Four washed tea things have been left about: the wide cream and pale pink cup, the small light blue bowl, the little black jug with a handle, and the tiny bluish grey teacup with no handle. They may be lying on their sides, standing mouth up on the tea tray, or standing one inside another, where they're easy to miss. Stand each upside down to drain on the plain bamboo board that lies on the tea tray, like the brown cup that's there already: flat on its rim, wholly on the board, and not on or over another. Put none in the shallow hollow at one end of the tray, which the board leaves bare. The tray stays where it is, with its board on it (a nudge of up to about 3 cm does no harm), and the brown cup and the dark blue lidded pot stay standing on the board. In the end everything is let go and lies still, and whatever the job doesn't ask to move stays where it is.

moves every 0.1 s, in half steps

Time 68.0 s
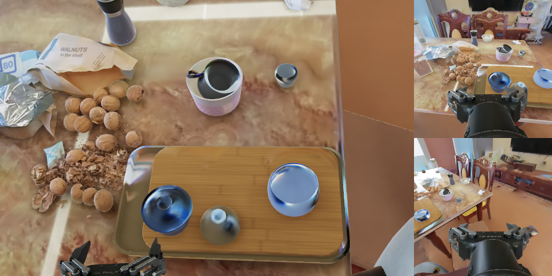C555 R637639379448559561576501564102e676601244 L449675327499557582600500501102e488628184

L513500504500506500500
L526498510499514502500
L562496523497530501500e421474502
L590494534496544503500e386468512
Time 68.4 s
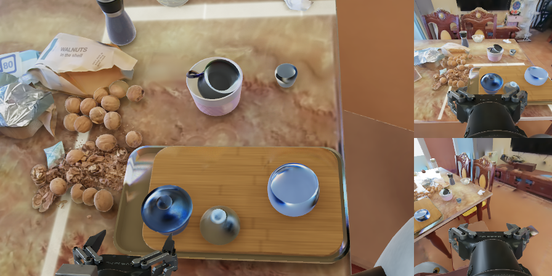C555 R637639379448559561576501564102e676601244 L455675330507558581600501491102e481626184

L610494539495554502500
L616494540495556502500
L611502542496556503500
L607512540496554503500e352482598
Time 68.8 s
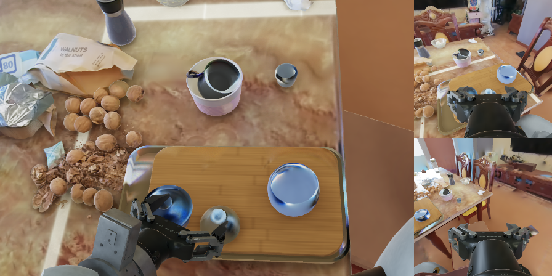C555 R637639379448559561576501564102e676601244 L481674338540561569586501448102e451623198

L601530539496552503500e352474620
L598542536495550502500
L588552533495546502500
L579554533496542503500
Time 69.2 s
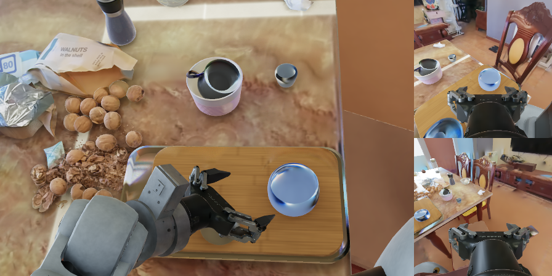C555 R637639379448559561576501564102e676601244 L502682345561563549562501422102e427620223

L553542523496530503500e470526596
L532524517497518501500e489524559
L512512508499508502500
L503504504
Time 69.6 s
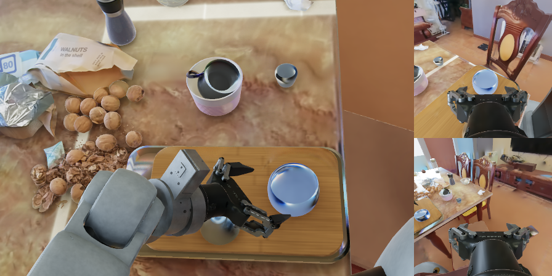C555 R637639379448559561576501564102e676601244 L508686348566564540553500415102e424625235

hold
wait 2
L503504504
L507508508
L518518513
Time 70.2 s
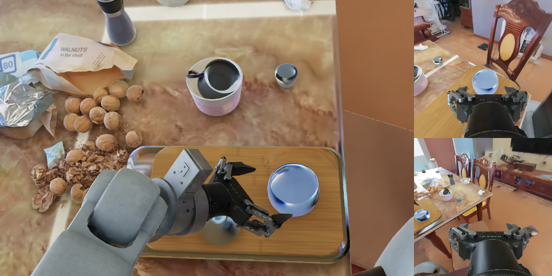C555 R637639379448559561576501564102e676601244 L508687348565564541553500415102e424626236

L525526517
L533532520
L534534523
L526528519e510524525
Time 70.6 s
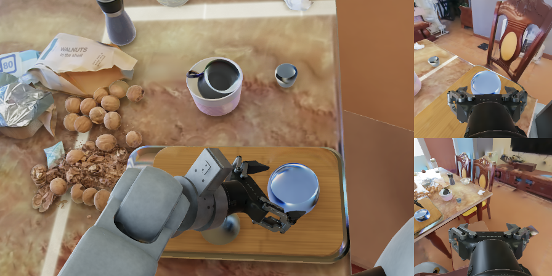C555 R637639379448559561576501564102e676601244 L515694353565564541553500415102e429635241

L520520514e503512521
L511512510
L508508506
L501504503
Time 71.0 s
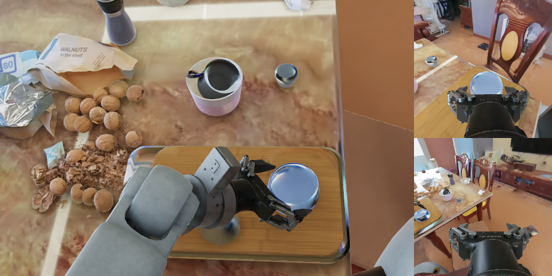C555 R637639379448559561576501564102e676601244 L517696354565564541553500415102e429636243

hold
hold
hold
L500502500500500500460
L500502500500500500460
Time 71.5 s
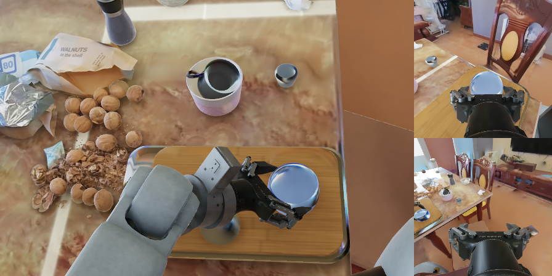C555 R637639379448559561576501564102e676601244 L517696354565564541553500415088e429637243

L500500500500500500460
L500500500500500500460
L500500500500500500460
L500500500500500500460
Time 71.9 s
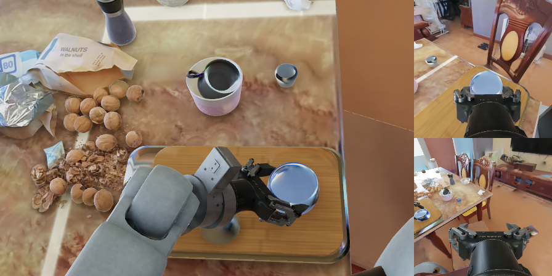C555 R637639379448559561576501564102e676602244 L517696354565564541553500415083e429636243

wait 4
R483502499503494499500 L500488500
R466502497506490501500 L500476500
R424506492513476502500 L496450503504496497490
R394508489520468501500e512488517 L496428505505494494490
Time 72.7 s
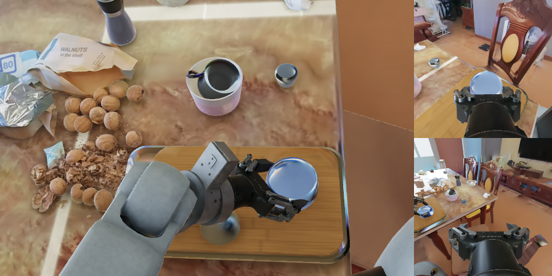C555 R631640379443556560571497570102e677602245 L517692354565563542554500416083e428635243

R367510485521460501500e519488529 L480426504513484482490
R360516482521458501500 L468432507521476470490e491446421
R357514485523456502500 L453450502525466461490e507448401
R357512483523456502500 L444454506529460454490
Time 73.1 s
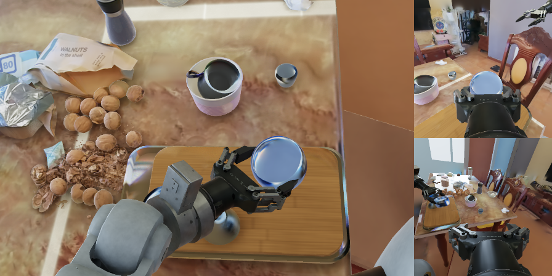C555 R604642377427546550548483586102e681601253 L511677357567542561567499426083e428626228

R357510483523456502500 L437464503528458451490
R356510482523456502500 L432464508528456451490
R358512481523456502500 L437466507527456453490
R359514479521456501500 L438466508526458455490
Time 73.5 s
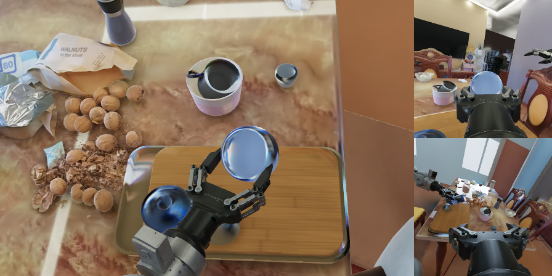C555 R572644374412536531518465592102e689598281 L497667358550500586585483451083e445633210

R367516481521458499500 L438462508529458454490
R374514482521460499500 L437462506530458452490
R372516481522458500500 L440464505530458450490
R367520481523456498500 L438460508532458451490e655580501
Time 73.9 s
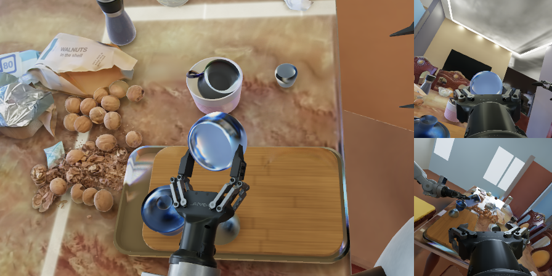C555 R548644372406532514496451587102e687585316 L486660360521472594588463469083e463644206

R367524481523456498500 L443462508529460454490e662574513
R367522481523456498500 L439462506527460457490
R366518485525456499500 L455470505520472472490
R362514487526456501500 L478480505513484482490
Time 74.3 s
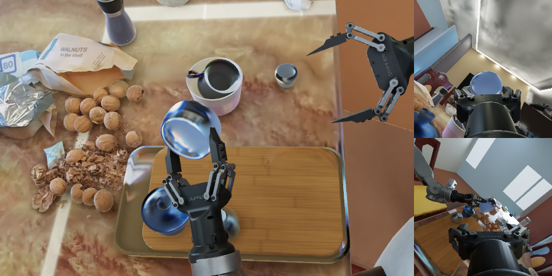C555 R521648368406532489470438572102e664574353 L476653361486454588580443483083e489656209

R361514489526458501500 L488488501506492492490e540512513
R363514490524458500500 L497492501e531506506
R371512492524460500500 L496494500
R378512495523464502500e369528551 L498496499
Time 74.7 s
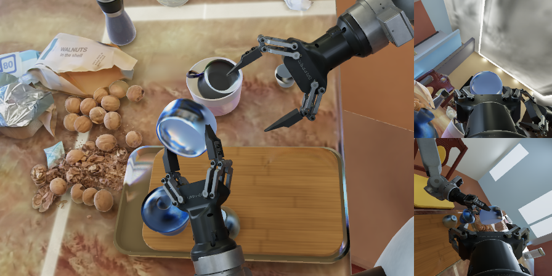C555 R494651365412536467452427548102e634575372 L474652361481453586579440484083e495658211

R412508498515476501500e408530529 L501496498
R441504503509486500500 L500496500
R473502505504494500500
R488500501
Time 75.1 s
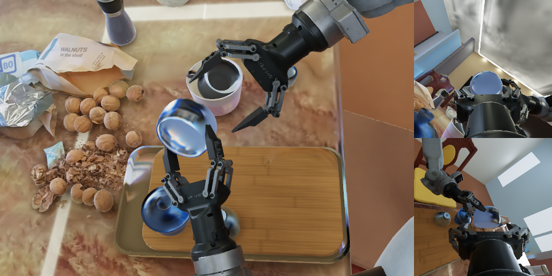C555 R481652365417538460447423536102e620578376 L474652361482453586579440484083e495658211

hold
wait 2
R495502496
R492502494
R481506489499498502500
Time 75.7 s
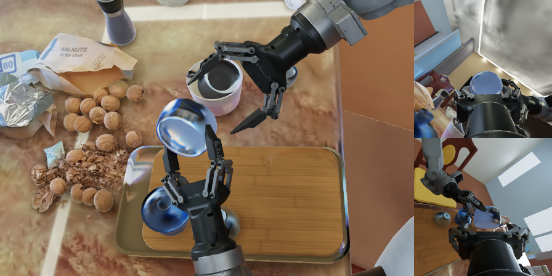C555 R480652364417538459447423536102e619579376 L474652361482452586579440484083e495658211

R475508483
R471512482
R468512483
R472510484500498500500
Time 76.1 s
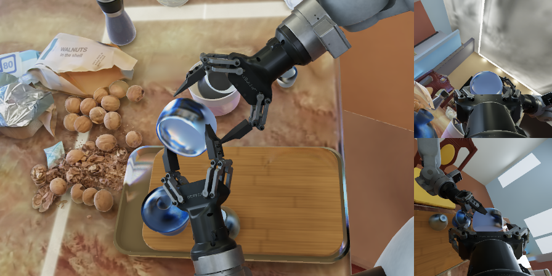C555 R474655360417538458447423535102e614581377 L474652361482452586579440484083e495658211

R476510486
R483506494
R489504495
R494502499
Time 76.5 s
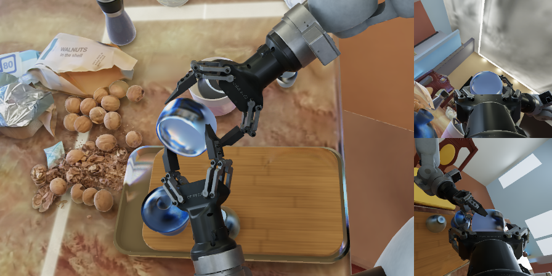C555 R472656359418538458447423535102e611582377 L474652361482452586579440484083e495658211

hold
hold
hold
hold
R499498502500500500460
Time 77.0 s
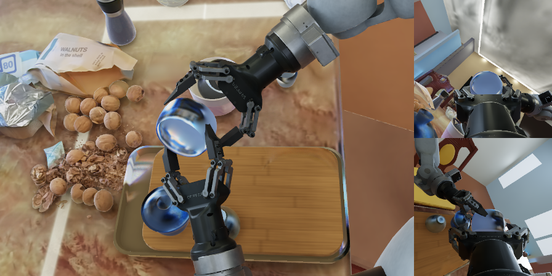C555 R471656359418538458447423535098e610583377 L474652361482452586579440484083e495658211

R500498500500500500460
R500500500500500500460
R501500498500500500460
R501500498500500500460
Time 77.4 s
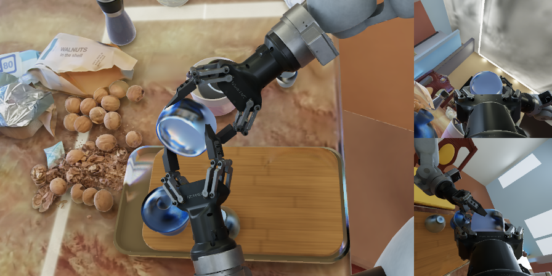C555 R471656359417538458447423535086e610583377 L474652361482452586579440484083e495658211

R501500498500500500460
hold
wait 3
L501500498500500500519
L502500496500500500519
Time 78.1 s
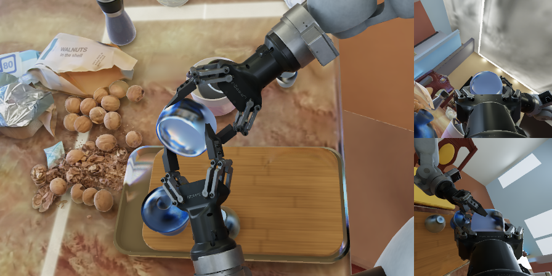C555 R471656359418538458447423535086e610582377 L474651361482452586579441484089e495657210

L504510482500500500517
R498500504 L507524468498500499507
R497502505506498501490 L505536447494502504500
R497504505512496503490 L505538434491502509500
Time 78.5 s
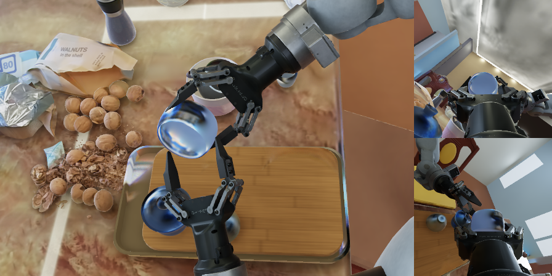C555 R471657359418539458447422532086e610582377 L476654354484452586580443483100e494653205

R495510506528488507490 L490512447483506525500e489452444
R493518510542482509490 L481482465477510540500e471442440
R489520510555476511490 L462446477472512553500
R488524512563474512490 L463434485470514559500
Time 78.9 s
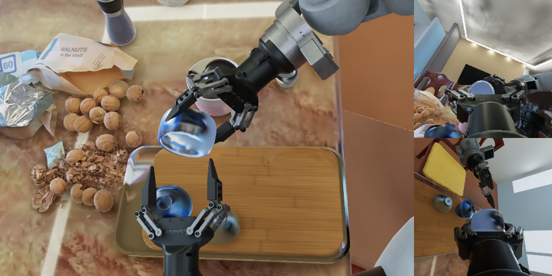C555 R470661361421548461450414496086e607581378 L472650347504466594593467484100e486641194

R488522512564472515490 L463424489471516561500e418408450
R489524510562472514490 L468426489469516561500e422404459
R489528510565472513490 L471436506470514559500
R488528507568470515490 L477444525469514556500
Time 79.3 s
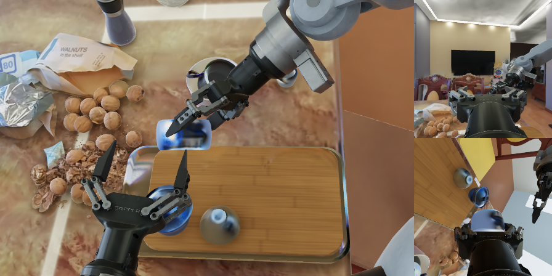C555 R468667364423557471465424445086e603578377 L465638347523495597597503477100e467624189

R488528506566470514490 L488470563475510543500
R490528506565472513490 L500492593481506535500
R490528506563472512490e485500499 L508512617483502525500
R491528505563472512490e487508500 L510518627483500521500
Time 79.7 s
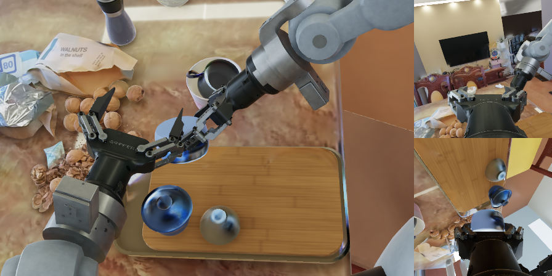C555 R466674366423561483486458410086e599576377 L465637367525515596593522472100e443621204

R488528506560474513490 L510526629483500521500
R490532502558472512490 L507528630483500523500e381468665
R495544502547478509490 L505532620483502523500e413474658
R499530502522490504490e496530503 L497520572489502515500
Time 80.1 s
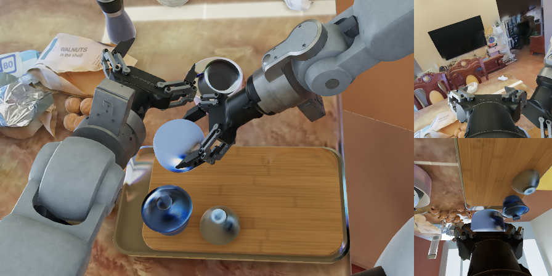C555 R465681367420559492505493400086e594577377 L468641391524528593589532468100e421618235

R499536502517494501490e503542504 L494524573488502516500
R494528508513496504490 L505544578478516527500
R495532502 L509548578475530534500
R497518501 L501558554470538539500
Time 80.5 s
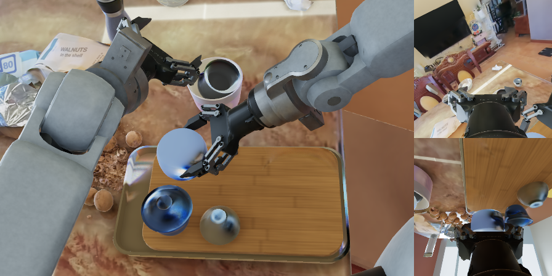C555 R465686367420559494507500400086e594583377 L471648403529544585577542452100e419622254

R499506502 L503564535468544540500
R496498503e511514501 L501564529468546540500
R496498503e513516502 L504564529469546538500
R496496503 L504564529469546538500
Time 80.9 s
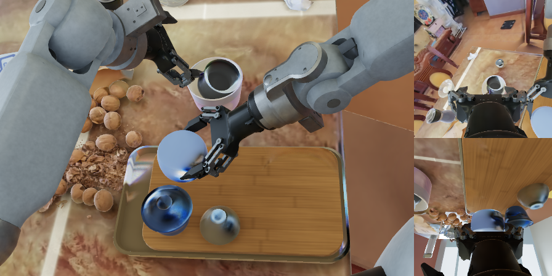C555 R465687367420559494507500400086e595586377 L476662408538574555534544417100e421618283

R498496504 L504564529469546541500
R499496502 L506566529469548543500
L509568528466550544500
L505562527468546540500
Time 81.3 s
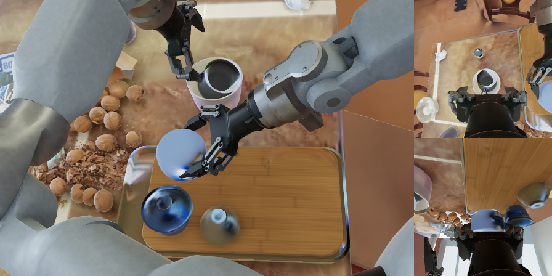C555 R464687367419559494507500400086e595586377 L479673412529592526492530405100e430612308

L501558525472540535500
L494544517479524525500e559450577
L493530510486514515500e538450549
L480512508495504511500
